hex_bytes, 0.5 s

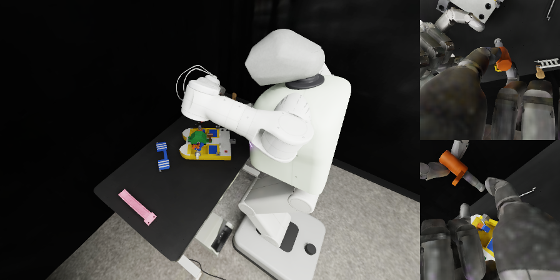R 83 727 893, -68 -18 71, 73 -19 66, 41, tips -49 -71 199, -47 -122 200, -24 -79 96, -4 -83 91, 16 -88 80. L 52 683 914, -2 99 12, 18 -12 98, 16, tips -41 82 194, -42 105 194, -25 76 100, -5 79 94, 14 83 85. Camera 935, 0 74 67, 100 0 0

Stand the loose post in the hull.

6F382672BC1D93064300176493A8007416417E3800800800800800800800800800800800800800800800FFF800800800800800800800800800800800800800800800
